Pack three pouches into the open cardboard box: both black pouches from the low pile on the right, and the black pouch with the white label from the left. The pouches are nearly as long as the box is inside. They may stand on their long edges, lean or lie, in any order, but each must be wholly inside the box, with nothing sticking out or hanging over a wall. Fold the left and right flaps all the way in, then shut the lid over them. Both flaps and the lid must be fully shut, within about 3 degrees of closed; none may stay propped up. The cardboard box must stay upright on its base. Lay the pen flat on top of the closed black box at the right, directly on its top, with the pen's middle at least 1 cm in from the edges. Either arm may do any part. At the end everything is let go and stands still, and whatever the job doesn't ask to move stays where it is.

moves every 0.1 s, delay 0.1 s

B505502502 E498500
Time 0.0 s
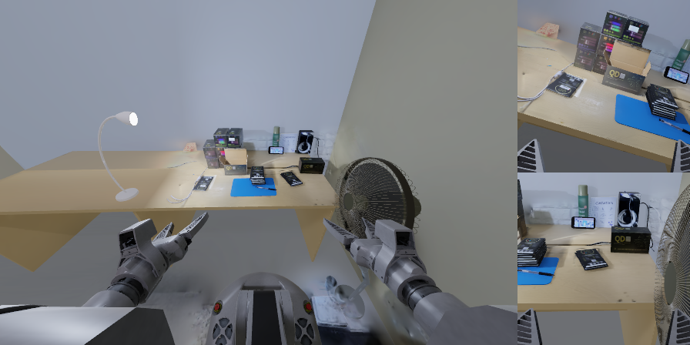C533 R569601339501536593600499500118e546559178 L436602339500536593595470511119e453560178 E500533

B509504502
B514505502
B517507502
B519508502
B520509502
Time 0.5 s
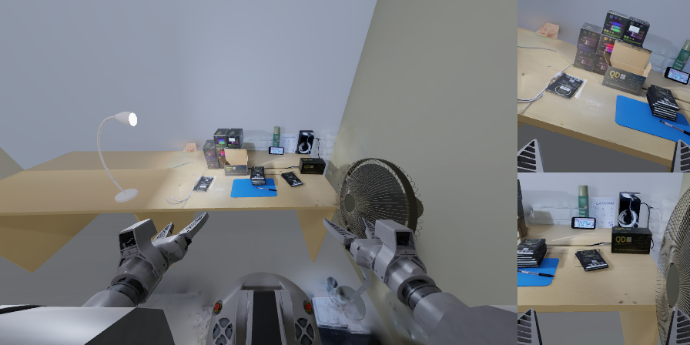C533 R567602336500536593600499500118e545560175 L435603336500536593595470512119e452561174 E500533

B520509503
B521509503
B521509503
B521509502
B520510502
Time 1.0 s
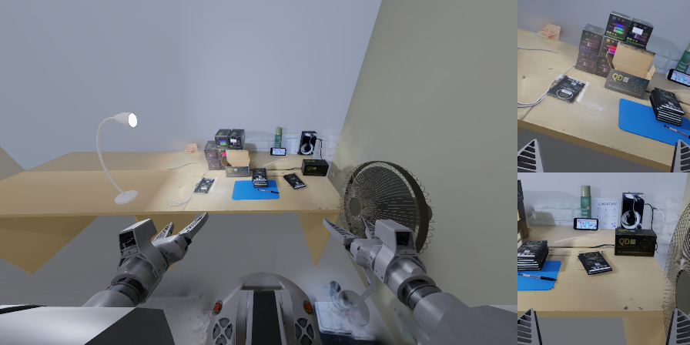C533 R572605330501536593600499500118e549563169 L440606331501536593595470511119e456564169 E500533

B520510502
B520510503
B520509503
B520509503
B521509503
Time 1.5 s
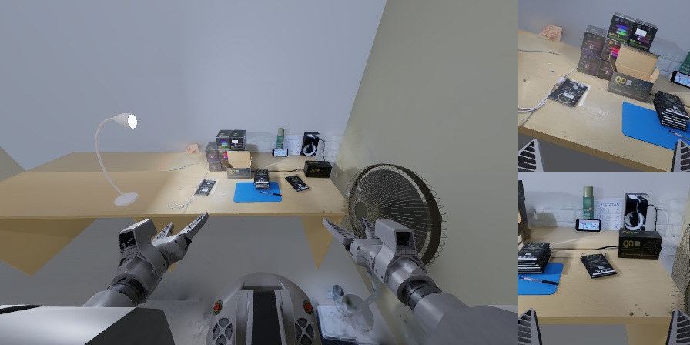C533 R570604335500536593600499500118e549562174 L438605335500536593595470512119e455563173 E500533

B521509502
B521509502
B521509502
B520509503
B520510503
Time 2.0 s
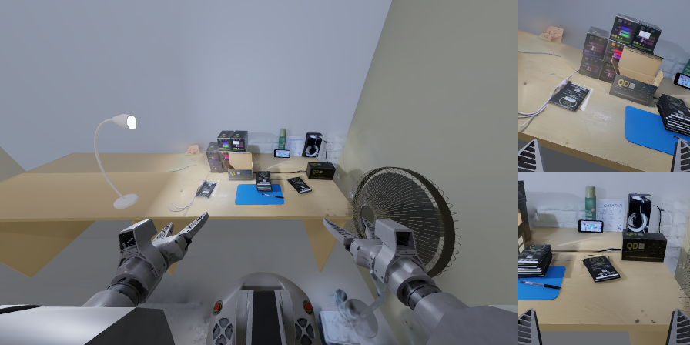C532 R571602336500536593600499500118e549560175 L439603335500536593595470512119e456561174 E500533

B520510503
B520510502
B521509502
B521509502
B521509503
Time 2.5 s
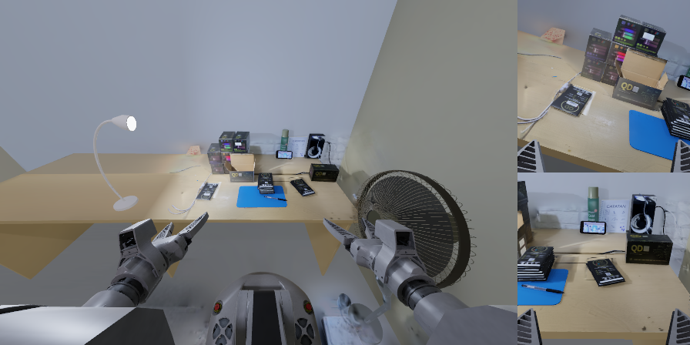C533 R570601334500536593600499500118e547559173 L437602335500536593595470511119e454560173 E500533

B521509503
B520509503
B520509502
B520509502
B520509503
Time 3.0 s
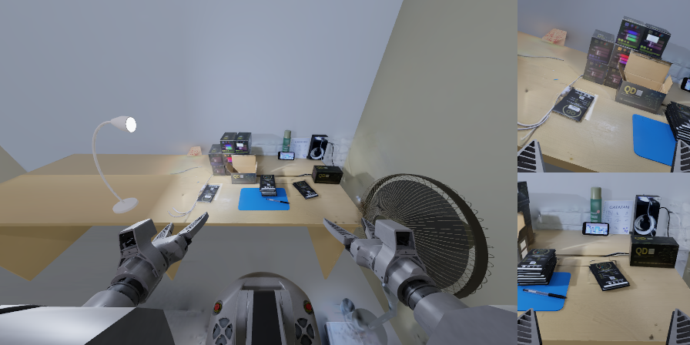C533 R568607335500536593600499501118e547565174 L436608334499536593595470512119e454566172 E500533

B520509503
B521509503
B521510502
B521510502
B521510502
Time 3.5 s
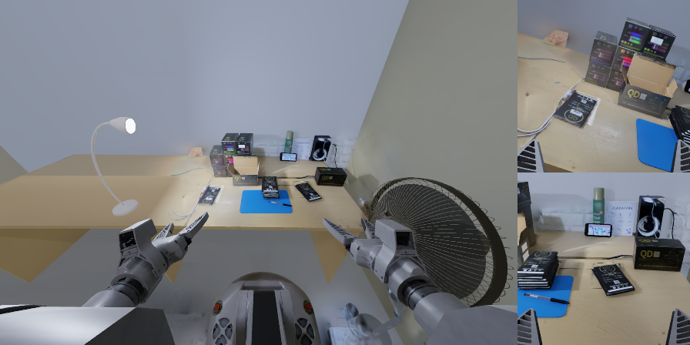C533 R570602334502536593600499498118e545560174 L438603337502536593595470510119e452561174 E500533

B520509503
B520509503
B520509503
B520509502
B520509502
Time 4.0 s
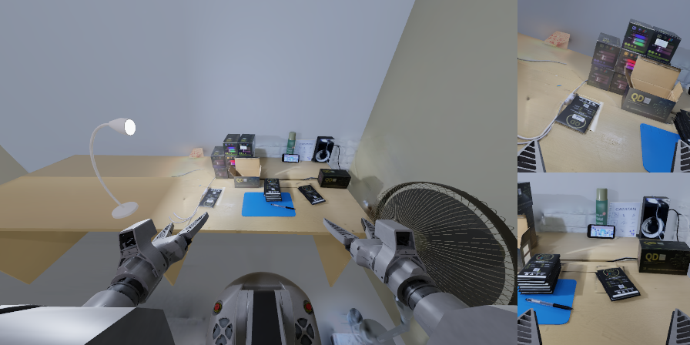C533 R570604336499536593600499501118e549563175 L438605335499536593595470512119e456563173 E500533

B521509503
B521509503
B521509503
B521509502
B520509502
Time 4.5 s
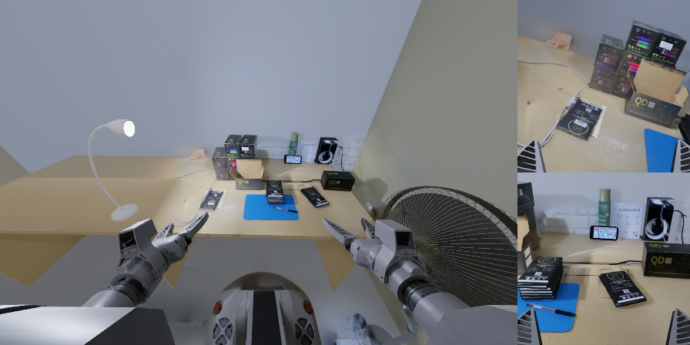C533 R571601336501536593600499500118e548559176 L439602337501536593595470511119e455560175 E500533

B520510502
B520510503
B520510503
B521509503
B521509503
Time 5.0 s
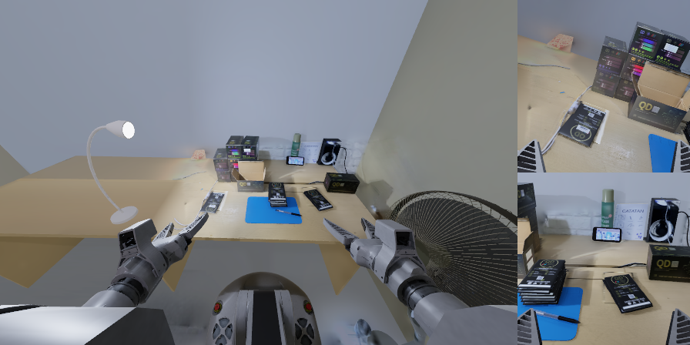C533 R570605337500536593600499501118e548563176 L437606336500536593595470512119e454564174 E500533

B521509502
B521509502
B520509502
B520509503
B520509503
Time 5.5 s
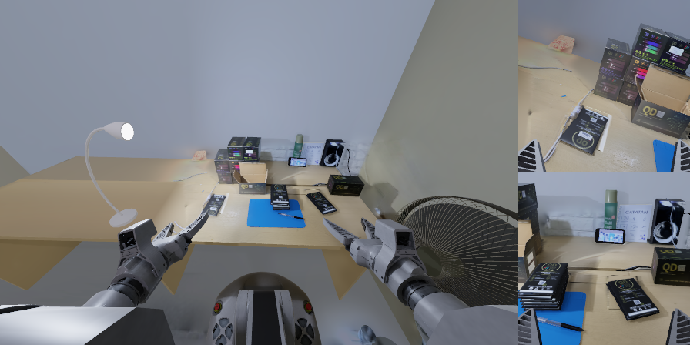C533 R567606334500536593600499500118e545564174 L435607335500536593595470511119e451565173 E500533

B520509503
B520509502
B521509502
B521509502
B521509503
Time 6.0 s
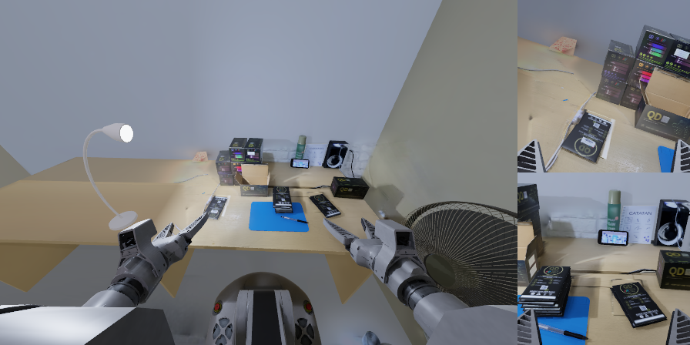C533 R571604335500536593600499500118e548562174 L438605336500536593595470511119e455563174 E500533

B521510503
B520510503
B520510503
B520509502
B520509502
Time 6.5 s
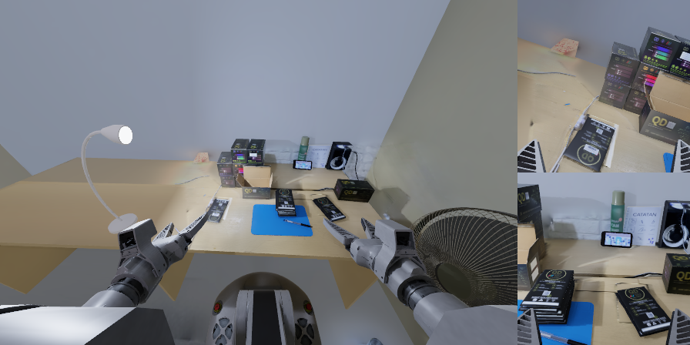C533 R571603336499536593600499501118e550561174 L438604334499536593595470513119e457562172 E500533

B521509502
B521509503
B521509503
B521509503
B520509502
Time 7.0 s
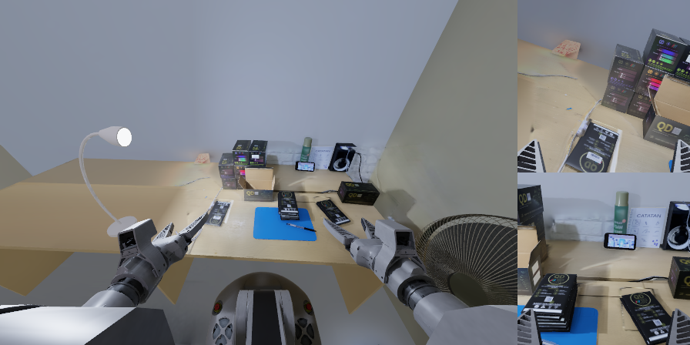C533 R566602333499536593600499501118e545560172 L433603332499536593595470512119e452561170 E500533

B520509502
B520509502
B520509503
B521509503
B521509503
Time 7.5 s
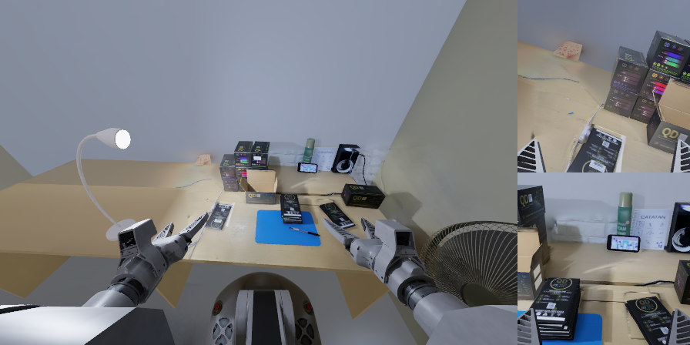C532 R570604335501536593600499500118e546562174 L437605336501536593595470511119e453563174 E500533

B521509502
B521509502
B520509502
B520509503
B516508502
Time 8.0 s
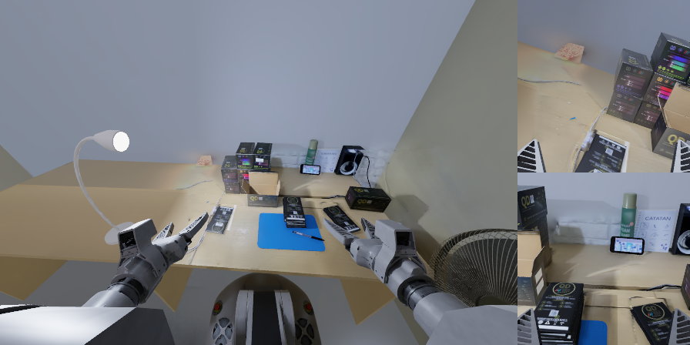C532 R571602335500536593600499500118e549560174 L438603335500536593595470512119e455561173 E500533

B511506501
B507504501
hold
hold
hold
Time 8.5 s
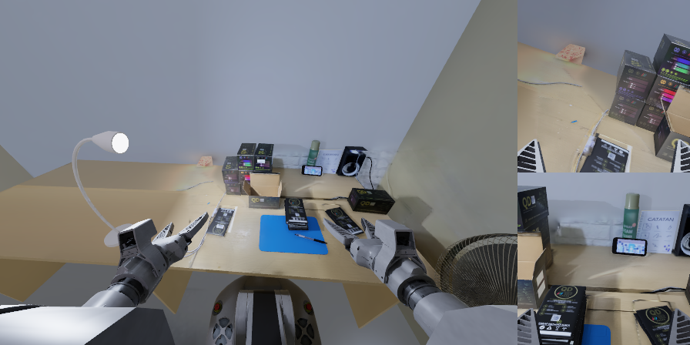C533 R567606329501536593600499499118e546567171 L435607331501536593595470511119e449567170 E500533

hold
R517509505495498500494 L518499510499506498460
R534518511491495499494 L535499520498511495460
R543519518489494500500 L549494529499515493460e465553538
R546520522488493500500 L554491533499517493460e463560553
R545523526488493500500e578548567 L555492534498519494466
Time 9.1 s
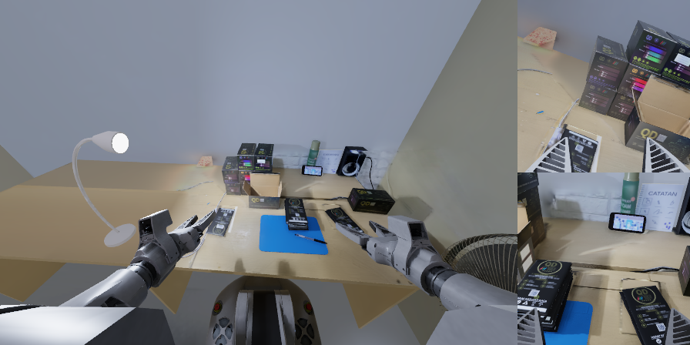C533 R585616332495552585600498507112e560584186 L452607339522539589592462495042e442582183 E500533

R544525528488492499500e580525562 L554492535498518494490
R542530529488492498500 L554491536499517493500
R541533531488493498500 L553491536499517493500e481534581
R538535531488493499500 L554491535499518493500e465520577
R536535531489494499500 L550493535499517494500
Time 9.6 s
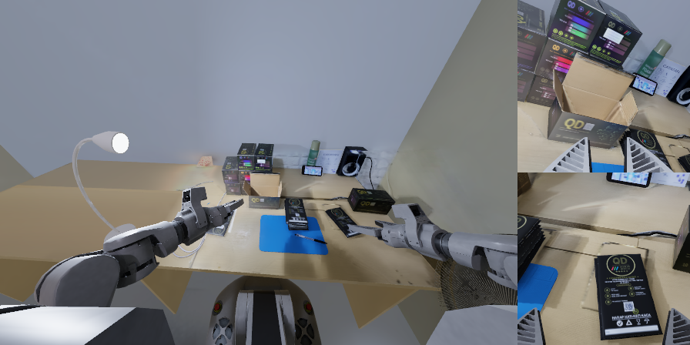C533 R604632344486568572598501518112e590594211 L478606353551539577582450472031e433602216 E500533

R526534532493496498500 L549495535498517494500
R517532533496497498500e519493532 L550494534498517494500e472495573
R505528530e508499525 L548495534498517494500
R501524528 L547494535498516494500
R499512518 L547493536498516493500
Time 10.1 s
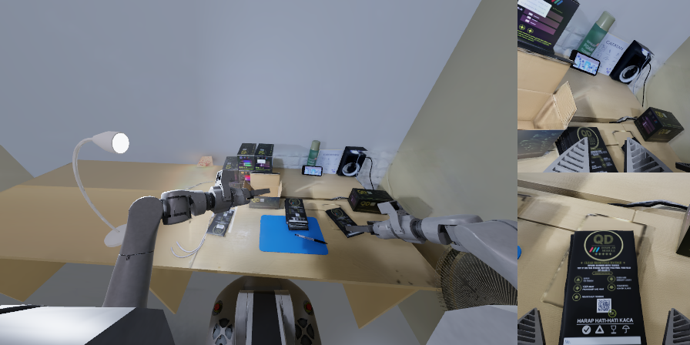C533 R611651357482576563597503524112e603591227 L506605368577534554562438451031e420601252 E500533

R504500508 L546493538498516493500e479465573
R504498503 L540493536499514495500e483460569
R503499502 L532492536499512496500
R503499501 L516493524500506497500
R503499501 L501493515
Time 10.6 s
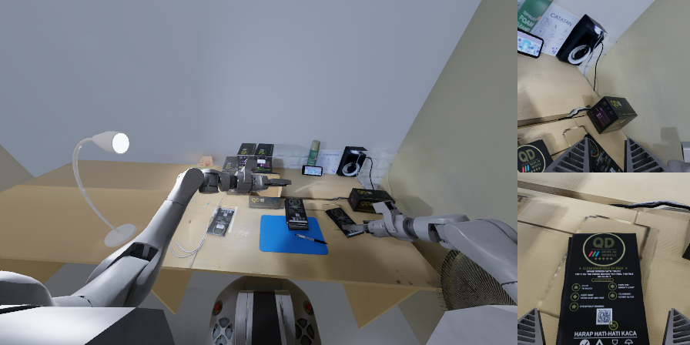C533 R611652360482575563597503524112e602592230 L530604381592527530540430441031e415588283 E500533

R502500501 L498499504
L498500502
L498500502
L499500502
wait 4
R498506504
R496513508
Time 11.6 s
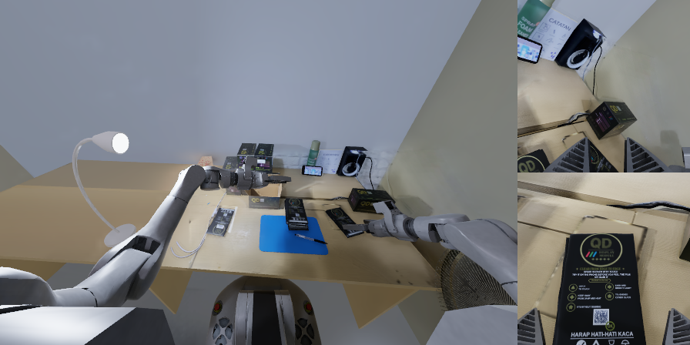C533 R612653360483575563597502524112e602592231 L530603383592526530539430440031e415586286 E500533

R494515510
R495514510501501500500
R496510508
R496508505
R497506504
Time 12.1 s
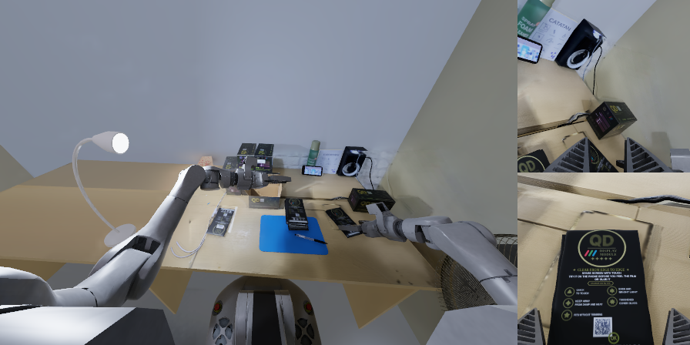C533 R610659365484575564597501523112e600594233 L530603383592526530539430440031e415586286 E500533

R497506503
R498503501
R498501500
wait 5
R498502499500500500495
R498503499500500500495
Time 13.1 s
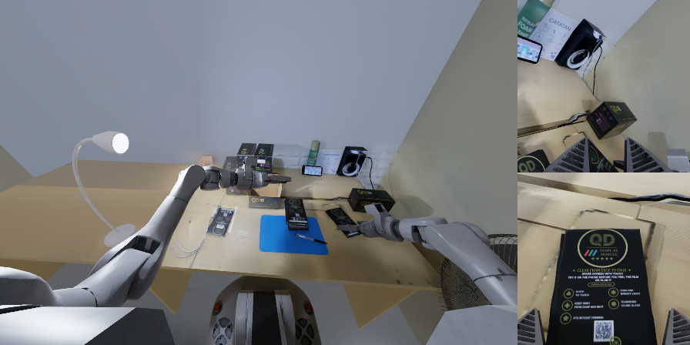C533 R610661366484575564597501523110e599595234 L530603384592526530539430440031e415586286 E500533

R498503499500500500491
R499502499500500500491
R499501499500500500491
R499501499500500500491
R499501499500500500491
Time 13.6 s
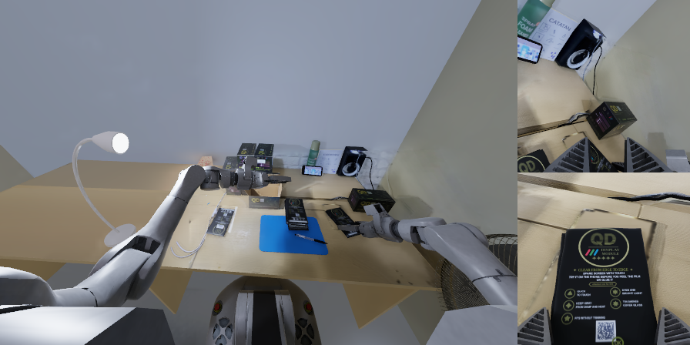C533 R609661366484575564597501523096e599595234 L530603384592526530539430440031e415586286 E500533

R500501499499500500491
R500500500499500500491
R500501499500500500491
R500501499500500500495
R500501499500500500495
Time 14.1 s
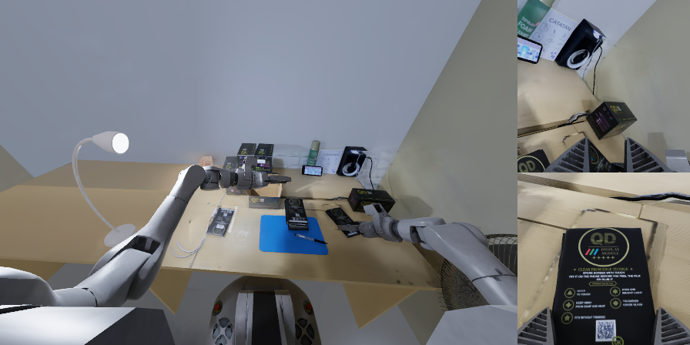C533 R609661366484575564597501523092e599595234 L530603384592526530539430440031e415586286 E500533

R498489500500501501495
R496478501501501502505
R484465504505503505500 Le492494502
R472460505508504508500 Le491493502
R457463508511506512500 L498500501
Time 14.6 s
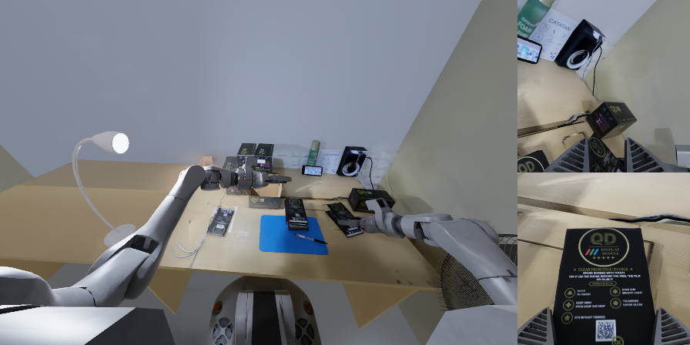C533 R606651367483571568598504520092e596596233 L530603384592526530540430440031e414585286 E500533

R450466511513508514500
R444468512514508516500 L501500498
R443467513515508517500 L501500498
R443468514515509517500 L503501499
R443467515515509517500 L504501501e496494504
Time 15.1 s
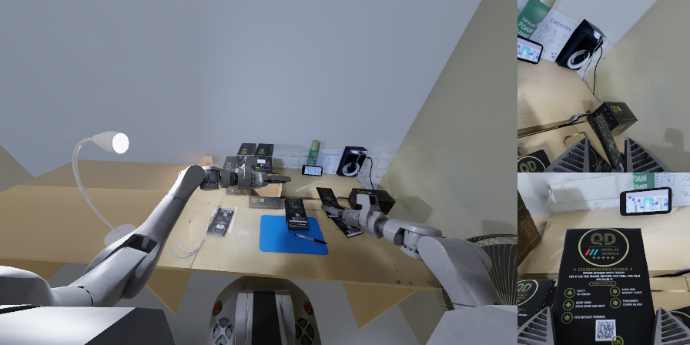C533 R582633374480548585597523510092e573604226 L529603384592526530540430440031e414584286 E500533

R444466515516509517500 L513503505e502494508
R447466514516509516500 L519506510
R455471511514509514500 L524506511
R461474511512509513500 L525506511
R480488506506505508500 L515503507
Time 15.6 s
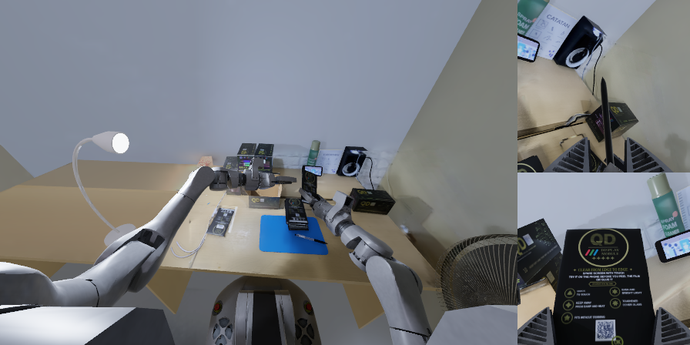C533 R554616382484519597589545506092e545603219 L538606386592526530539430441031e417583290 E500533

R497497501502502503500e499499496 L505500503
R502501499e506501497
hold
hold
hold
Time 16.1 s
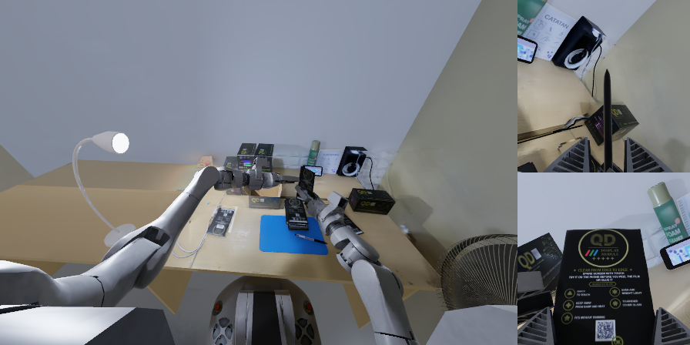C533 R551615383487514598587549505092e540602217 L541606387592526530539430440031e419583292 E500533

hold
L507503503500500501495
L514506505500500501495
L518505506501499499491
L518505506501499499491
L511502502500500499491
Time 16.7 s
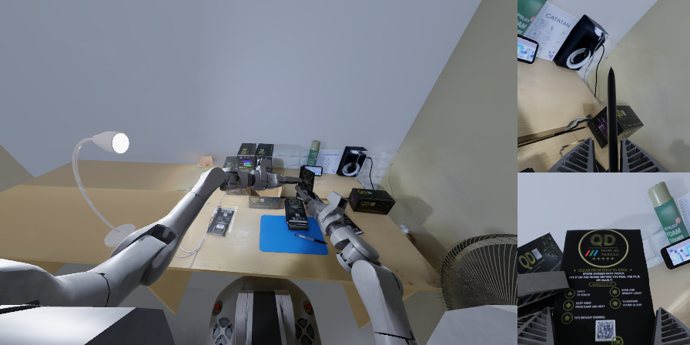C533 R551615382487514598587549505092e540602217 L546609390591526531541431440021e422583293 E500533

L504499501500500500491
L501499500500500500492
L500499500500500500494
L500499500500500500495
L500499500500500500495
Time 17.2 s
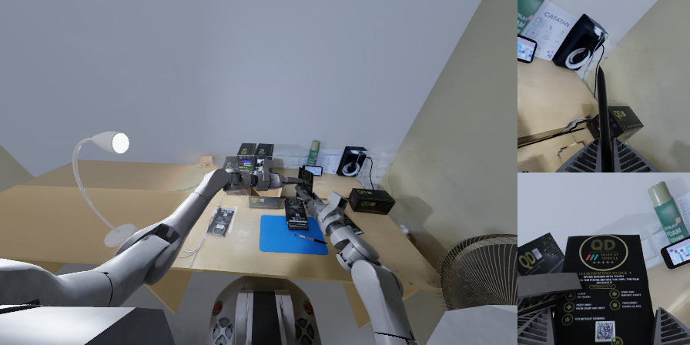C533 R551615382486514598587549505090e540602217 L548609390591526531540431440006e424583294 E500533

L500499500500500500495
L500500500500500500495
R500500500500500500523 L500500500500500500495
R500500500500500500523 L500500500500500500505
R500500500500500500514
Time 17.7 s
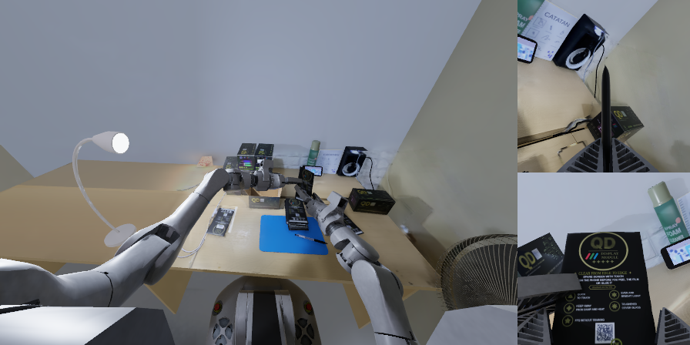C533 R551615382487514598587549505109e540602217 L548609390591526531541431440004e424583294 E500533

hold
hold
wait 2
R505498485499500499500
R509497469498499498500
R522506464494497495500 L497499500501502502500
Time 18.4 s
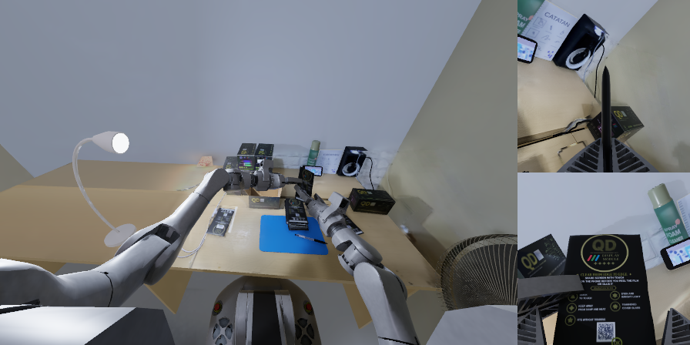C533 R552613379487514598587549505110e542601215 L548609390591526531541431440004e424582295 E500533

R531513466491495492500 L495499501502503504500
R540517474488493488500e548505495 L488498505505505510500
R545521479486491487500e559507507 L482497507507507514500
R548521482486490485500 L477493511509508516500
R547519484487490485500 L476492512509508518500
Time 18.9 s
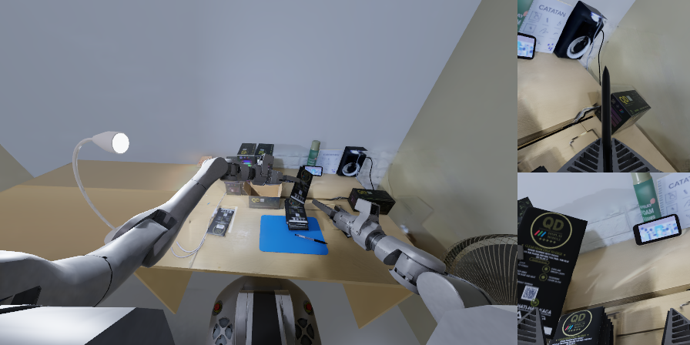C533 R574622363481538590594532507110e564601211 L542608391589540524544444430004e421571302 E500533

R548520484486491486500 L475491513509508518500
R550521484485491486500 L475489513510509518500
R550520484486491486500 L475490513510508518500
R552519484486491485500 L475488514510508517500
R551522486487492486500 L475491513510509517500
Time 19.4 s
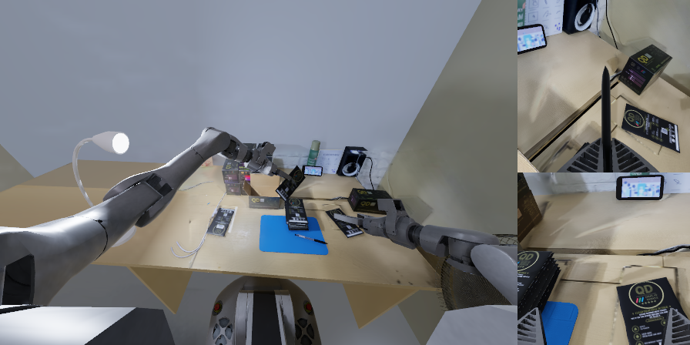C533 R596632355479561576598515516110e590596217 L533606394577561519545468417004e419553312 E500533

R548524488488493487500 L475491515510508518500
R532527500491496491500 L476492515510508518500
R517530512495498494500 L477493513510509517500
R506526521499499497500e506499518 L477494513510509517500
R504522525e501503518 L478494513510509517500
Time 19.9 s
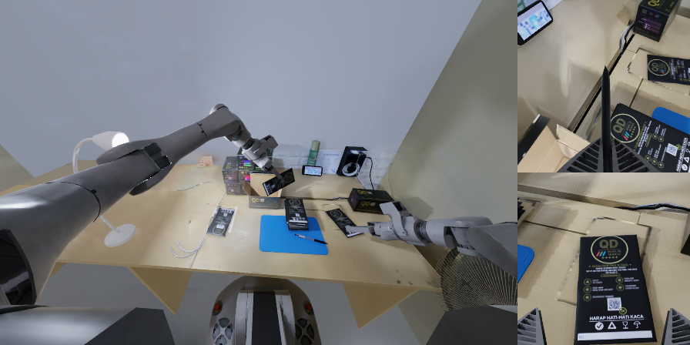C533 R610649355483575563597503523110e605588223 L520606399555581519535499406004e423532318 E500533

R502511516 L479494512510509516500
R505500508 L480494511510509516500
R505497503 L482495509509508515500
R505498502 L485495508508508514500
R505498502 L494496505504505508500
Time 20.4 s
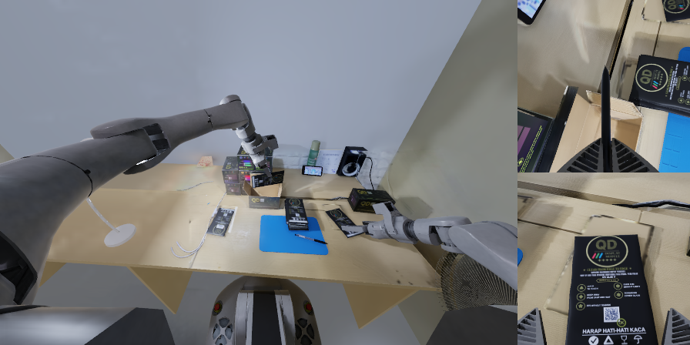C533 R609652358482575564597503524110e605589227 L509606404533591526518521404004e427521319 E500533

R504498502 L501495503502502502500
R503499502 L500498502
R502499501
hold
hold
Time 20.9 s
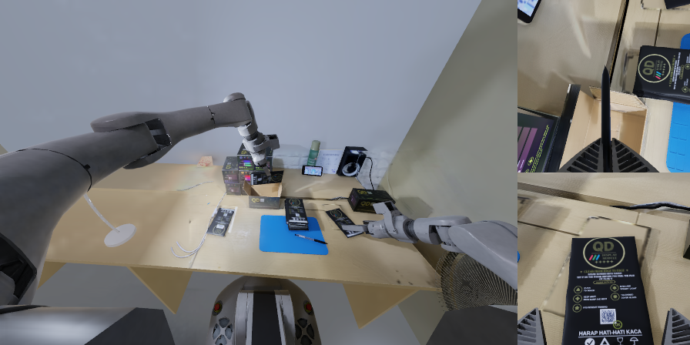C533 R610651359483575564597502523110e605589227 L509605405532591527516523404004e429520320 E500533

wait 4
L500512503500495500500
L500524506500491500500
L501533502498491500500
L501535500498492500500
L502530498498495499500
L502526495
